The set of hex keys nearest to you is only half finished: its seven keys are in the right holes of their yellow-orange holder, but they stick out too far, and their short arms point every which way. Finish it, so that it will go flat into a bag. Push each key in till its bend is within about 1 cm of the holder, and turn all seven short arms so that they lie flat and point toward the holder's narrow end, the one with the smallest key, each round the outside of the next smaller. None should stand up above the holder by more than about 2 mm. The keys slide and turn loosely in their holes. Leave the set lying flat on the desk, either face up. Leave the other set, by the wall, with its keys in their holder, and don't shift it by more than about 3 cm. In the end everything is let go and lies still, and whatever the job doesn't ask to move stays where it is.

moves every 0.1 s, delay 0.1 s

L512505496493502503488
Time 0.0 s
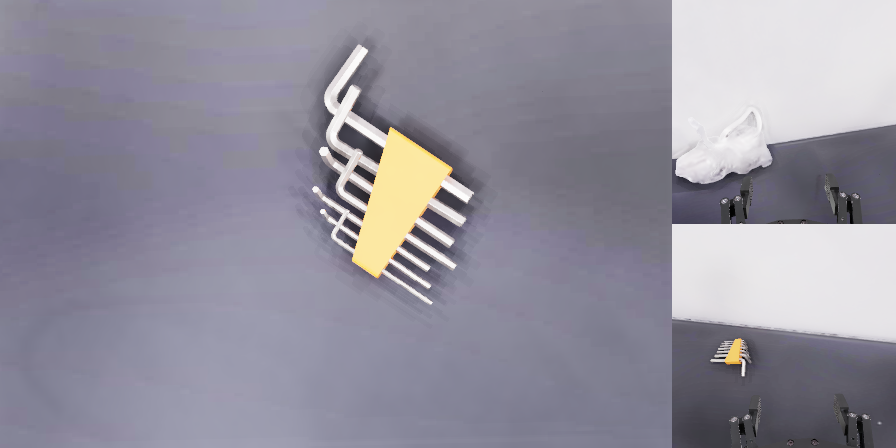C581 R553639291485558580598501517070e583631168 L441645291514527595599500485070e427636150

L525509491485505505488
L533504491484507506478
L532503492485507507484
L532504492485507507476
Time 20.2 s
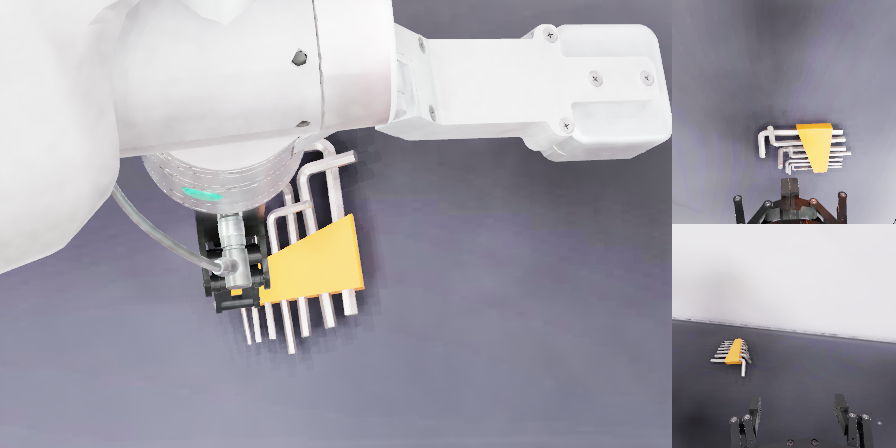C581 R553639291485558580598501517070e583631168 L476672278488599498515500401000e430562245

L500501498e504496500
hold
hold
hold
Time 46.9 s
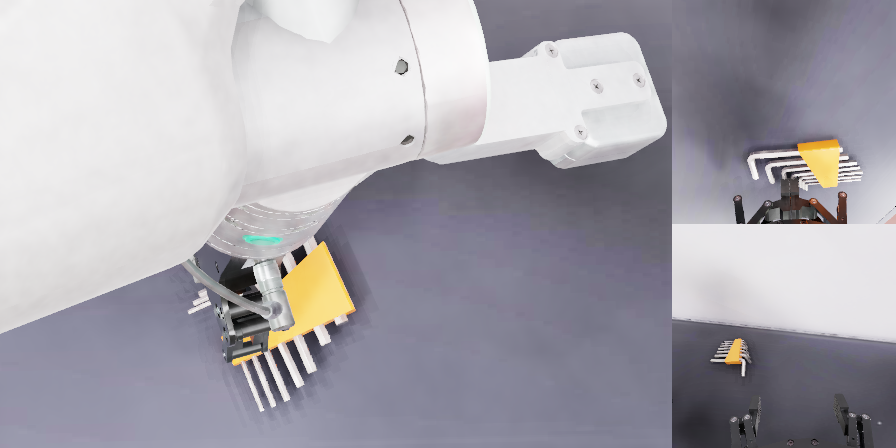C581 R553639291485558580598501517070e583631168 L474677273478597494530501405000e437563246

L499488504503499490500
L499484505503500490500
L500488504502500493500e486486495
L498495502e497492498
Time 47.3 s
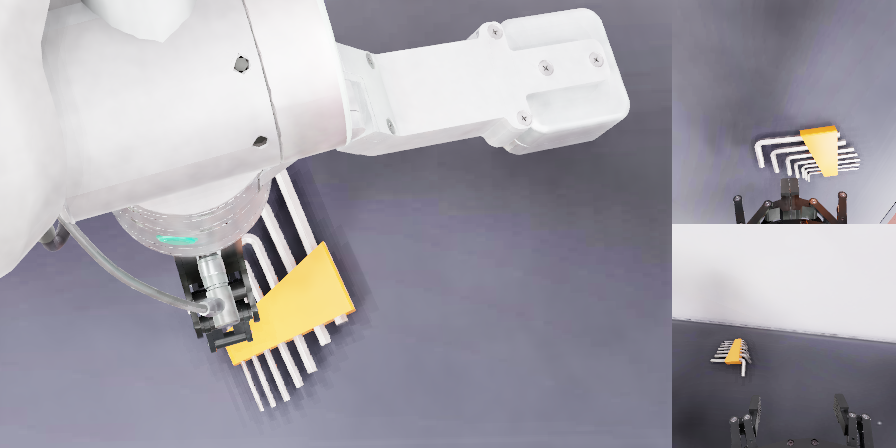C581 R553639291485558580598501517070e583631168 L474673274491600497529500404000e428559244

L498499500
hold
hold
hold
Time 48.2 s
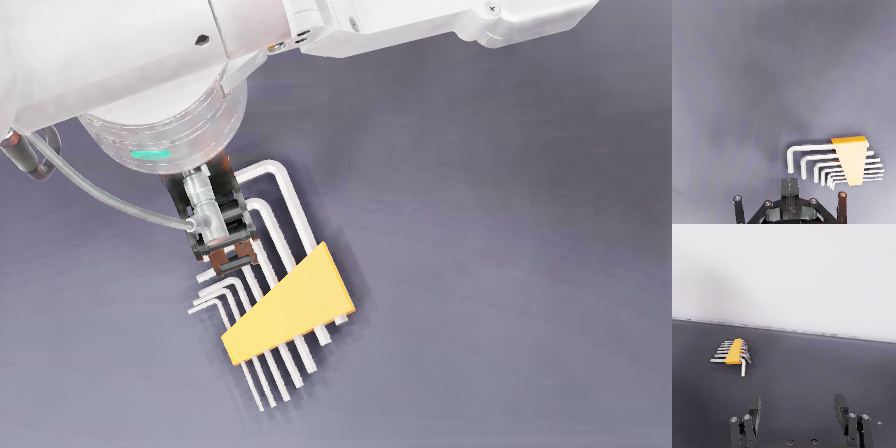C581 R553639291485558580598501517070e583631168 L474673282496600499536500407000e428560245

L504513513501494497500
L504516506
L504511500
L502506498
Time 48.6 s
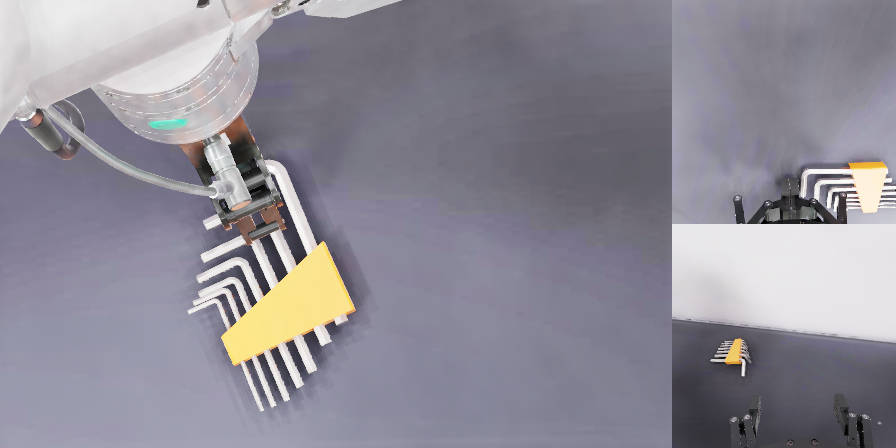C581 R553639291485558580598501517070e583631168 L476678286500600500541500409000e429564245

L503502496
L504501492
L505500489
L504500489
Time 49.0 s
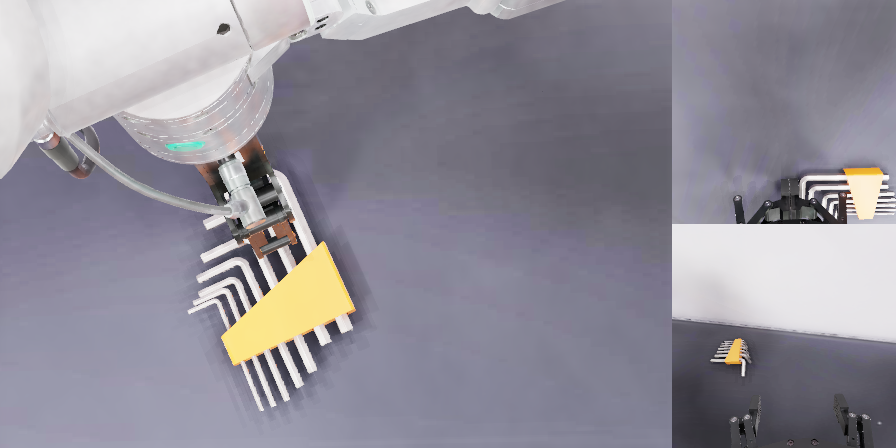C581 R553639291485558580598501517070e583631168 L477678284499600500542500409000e429565245

L505501489
L505501489
L505501489
L504500490
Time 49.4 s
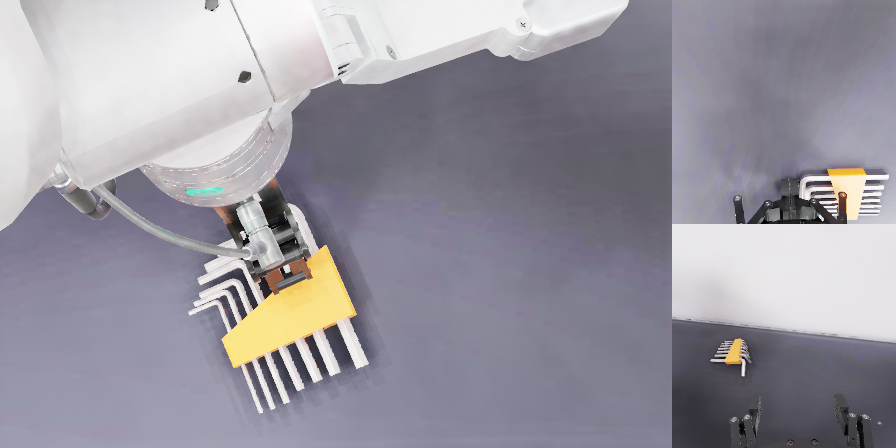C581 R553639291485558580598501517070e583631168 L479678280499600500542501409000e428565245

L504500491
L504501491
L504501491
L503501491e503494500
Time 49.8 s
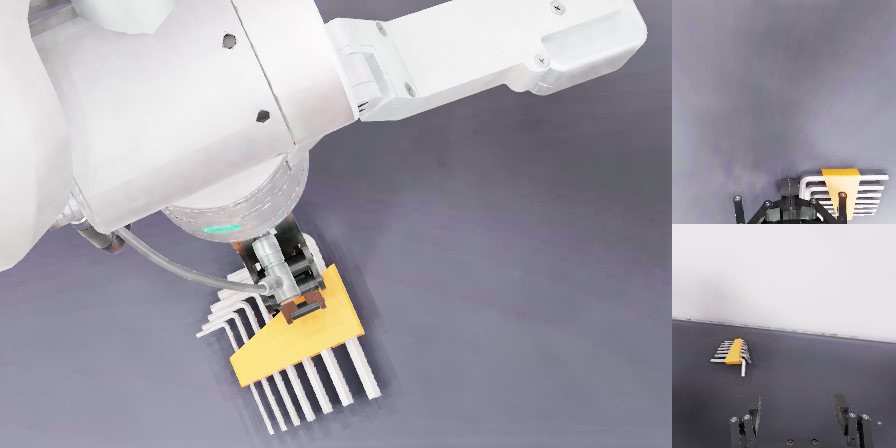C581 R553639291485558580598501517070e583631168 L480678277499600500542500409000e427565245

L503501491e504493500
L502500494
L503500493
L504500493
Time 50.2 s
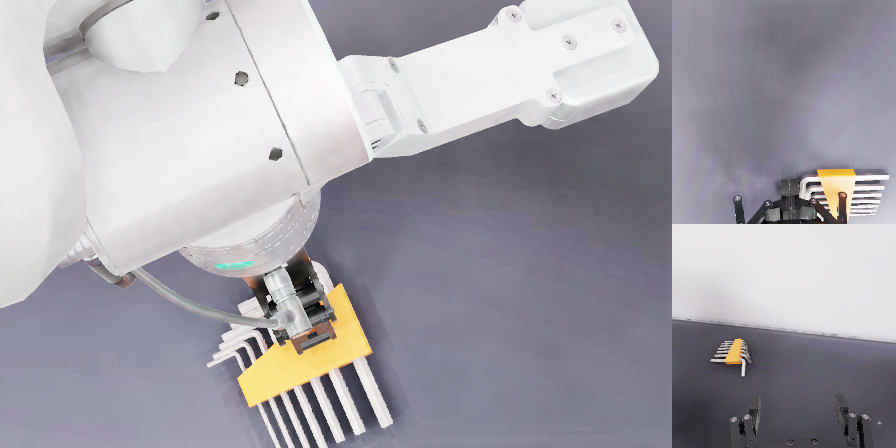C581 R553639291485558580598501517070e583631168 L481679274500600500542500409000e428564245

L504499493
L503500493
L503500493
L503500494
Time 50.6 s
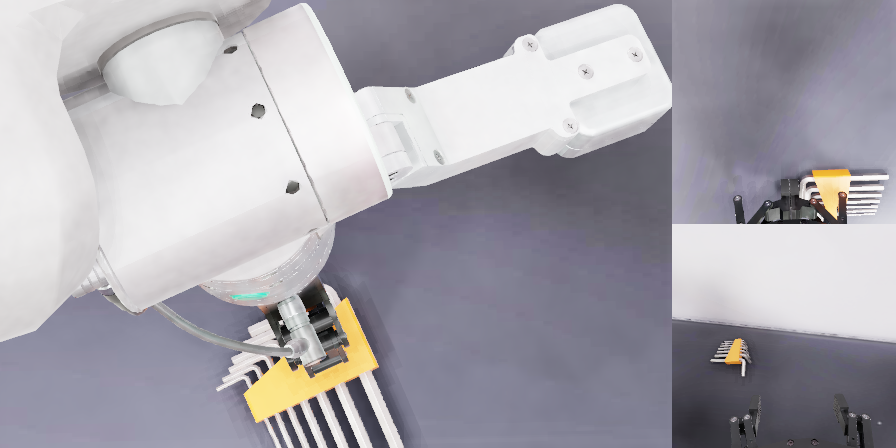C581 R553639291485558580598501517070e583631168 L483678272499600500542500409000e428564245

L502500496
L501500497e502496500
Le502496500
hold
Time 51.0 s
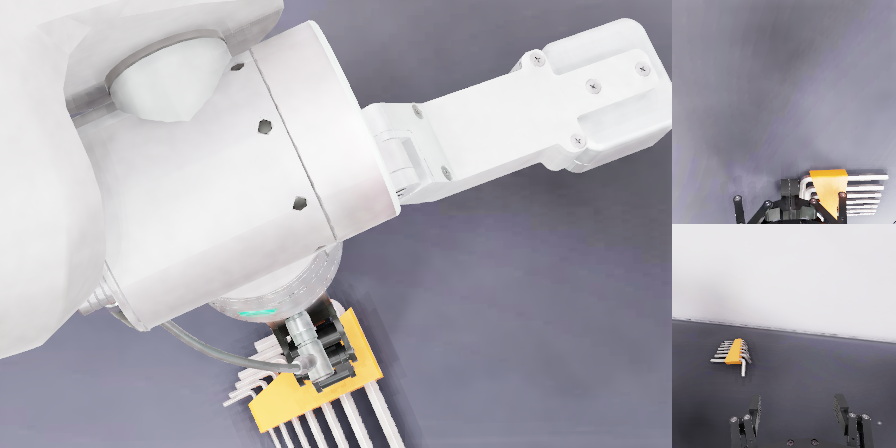C581 R553639291485558580598501517070e583631168 L483678270500600500542500409000e428563245

hold
hold
L499497502
L498494504500499499500
L497484505
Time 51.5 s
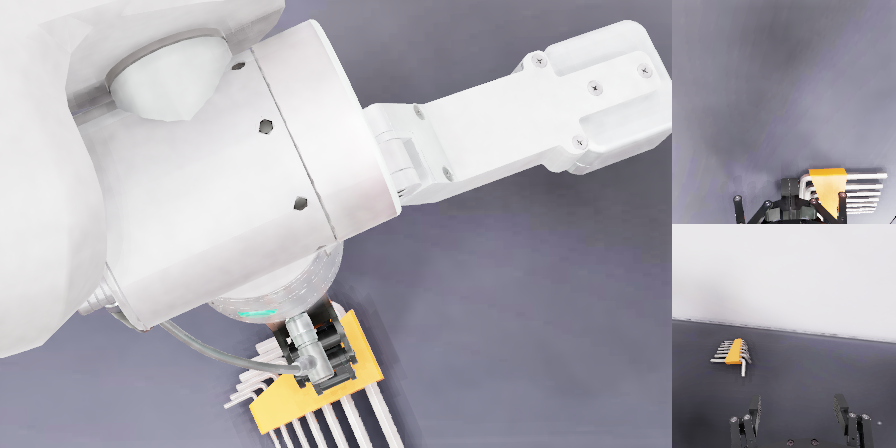C581 R553639291485558580598501517070e583631168 L483678270500600499542499409000e428562245

L497476503
L499472500500500501522
L498473499500500503522
L499475496500500503540
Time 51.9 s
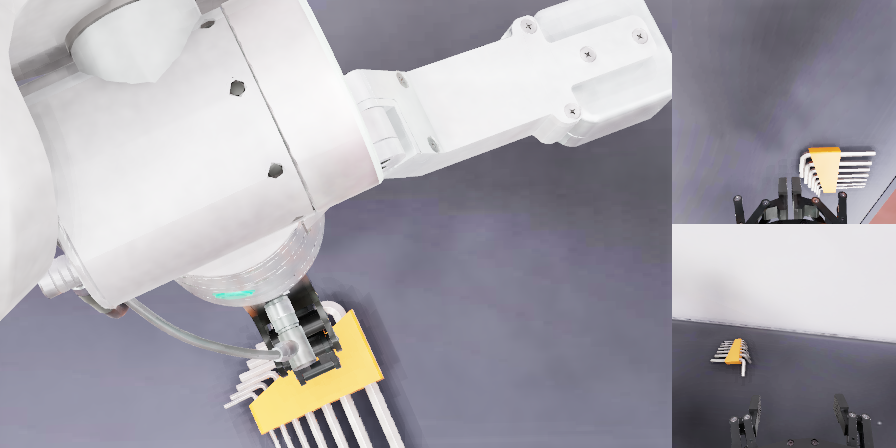C581 R553639291485558580598501517070e583631168 L482669271499600499543499410011e427557244

L501476495499500503526e509474496
L502477492499500503538e512472495
L501478492500501503526
L499487494500501502515
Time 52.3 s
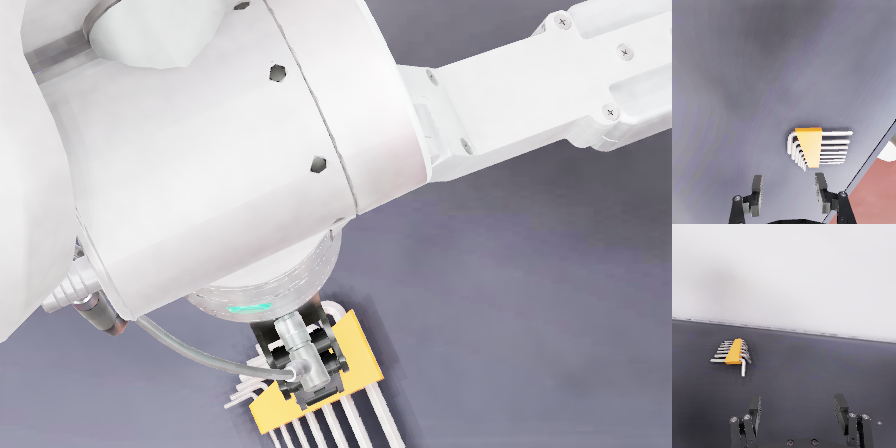C581 R553639291485558580598501517070e583631168 L483660267495600497543499410057e429549242

L500495499
hold
hold
hold
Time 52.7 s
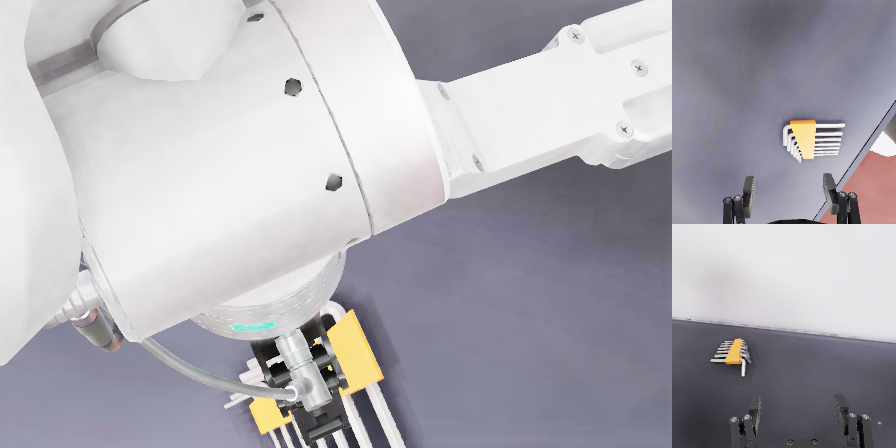C581 R553639291485558580598501517070e583631168 L483658266494600497542500409066e429546242

hold
hold
hold
hold
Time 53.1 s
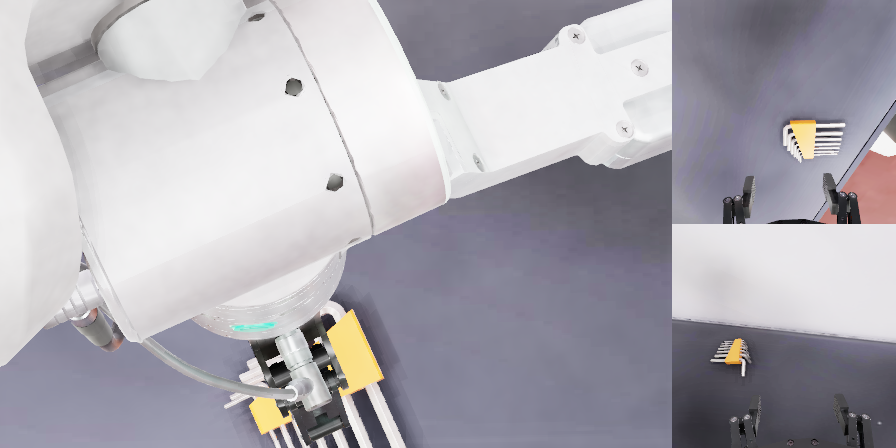C581 R553639291485558580598501517070e583631168 L482658266494600497542500409066e429546242

hold
hold
hold
hold
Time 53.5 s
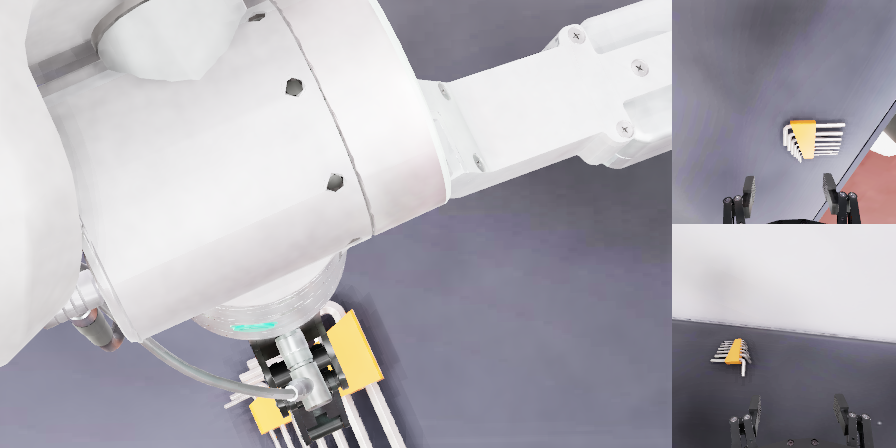C581 R553639291485558580598501517070e583631168 L482658266494600497542500409066e429546242

hold
hold
hold
hold
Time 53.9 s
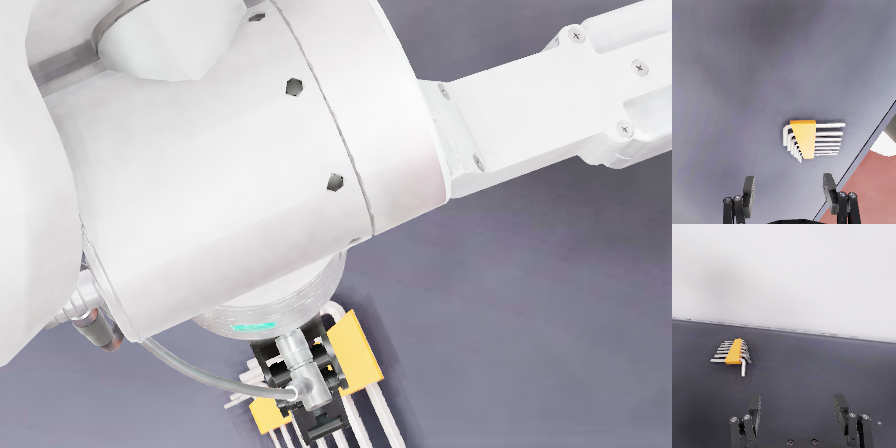C581 R553639291485558580598501517070e583631168 L482658266494600497542500409066e429546242

done
